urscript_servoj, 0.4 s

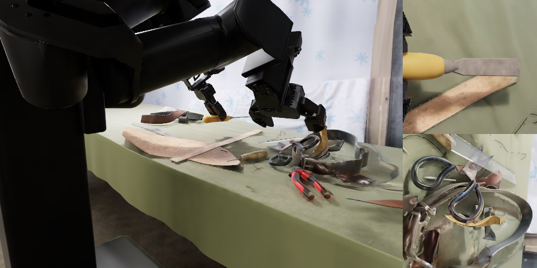R joints 57 -9 -48 -161 -30 48 31, 266 -327 143, 78 23 -58, 28 -96 -1, 82. L joints -41 38 -33 -100 97 68 54, 537 166 79, 53 -15 -83, -26 -97 0, 29. Camera -345 -668 285, 66 71 -23, 73 -68 0
servoj([0.9931, -0.1615, -0.8354, -2.8113, -0.5218, 0.8294, 0.5418]) # right
rq_move(0) # right
servoj([-0.7217, 0.6546, -0.5712, -1.7429, 1.6904, 1.1816, 0.9437]) # left
rq_move(164) # left

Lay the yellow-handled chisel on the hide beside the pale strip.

servoj([-0.6255, 0.7055, -0.5293, -1.8652, 1.7941, 1.1420, 1.0616]) # left
rq_move(255) # left
